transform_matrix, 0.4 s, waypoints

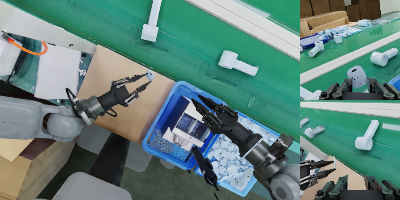R 417 -147 218, 22 76 -61, 59 -61 -54, 32. L 404 17 146, 77 -56 -31, -61 -78 -12, 28. Camera 436 30 760, -15 -9 -98, 43 -90 1
right matrix: 0.780 0.587 0.219 0.417 0.243 -0.606 0.757 -0.147 0.577 -0.537 -0.615 0.218; gripper: 0.032
left matrix: 0.171 -0.614 0.771 0.404 -0.286 -0.780 -0.557 0.017 0.943 -0.125 -0.309 0.146; gripper: 0.028

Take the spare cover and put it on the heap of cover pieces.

right matrix: 0.757 0.636 0.149 0.427 0.306 -0.547 0.779 -0.114 0.578 -0.544 -0.608 0.200
left matrix: 0.089 -0.671 0.736 0.419 -0.319 -0.719 -0.617 -0.015 0.943 -0.180 -0.279 0.152; gripper: 0.024
